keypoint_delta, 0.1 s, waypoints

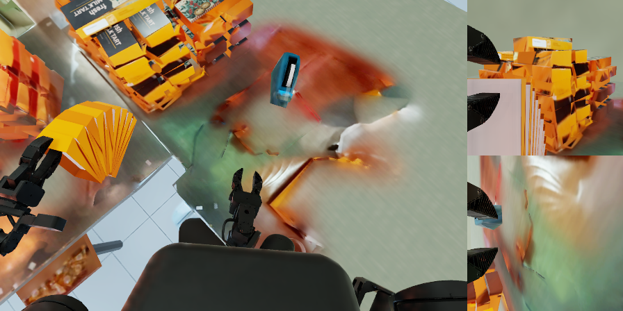R 47 846 145, 11 63 77, -97 -9 22, 37. L -473 659 190, 24 22 95, -6 98 -21, 37. Camera 973, 0 97 24, 100 0 0

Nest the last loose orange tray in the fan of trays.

R499499500505502498497501501 L493483470499504498500496500
